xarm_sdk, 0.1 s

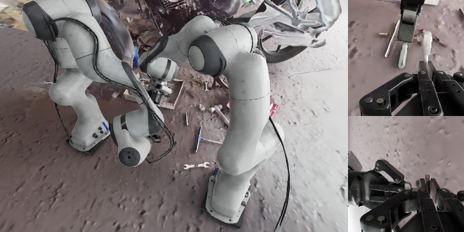R 66 82 145, -81 -10 -57, 55 20 -81, 12. L 32 39 121, 70 25 -66, 34 -94 0, 7. Camera -437 -309 898, 61 29 -74, 43 -90 1
right.set_servo_cartesian([66.2, 82.3, 145.1, -125.2, -6.2, 101.0])
right.set_gripper_position(113)
left.set_servo_cartesian([31.7, 39.0, 121.5, 180.0, -48.4, 19.6])
left.set_gripper_position(68)

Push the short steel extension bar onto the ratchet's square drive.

right.set_servo_cartesian([68.3, 71.8, 144.9, -125.2, -6.5, 101.9])
right.set_gripper_position(2)
left.set_servo_cartesian([31.1, 39.4, 121.2, 180.1, -48.3, 19.6])
left.set_gripper_position(0)
